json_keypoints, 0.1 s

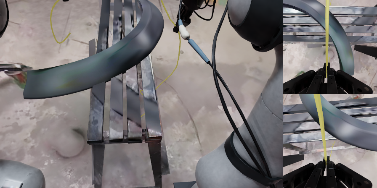R 610 -231 1112, 3 31 -95, 99 -11 0, 6. L 626 198 1240, 0 -4 -100, -100 -1 0, 6. Camera -128 -18 1605, 62 -7 -78, -7 -100 3
{"right": {"points": [605.9, -267.5, 1226.5, 597.0, -229.4, 1112.3, 622.6, -232.2, 1112.3]}, "left": {"points": [626.5, 203.1, 1360.2, 613.5, 198.3, 1240.3, 639.2, 198.5, 1240.3]}}

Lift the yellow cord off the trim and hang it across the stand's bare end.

{"right": {"points": [607.2, -267.8, 1224.5, 601.0, -229.8, 1110.4, 621.3, -231.9, 1110.4]}, "left": {"points": [627.7, 203.2, 1361.5, 617.5, 198.8, 1241.6, 638.0, 198.9, 1241.6]}}
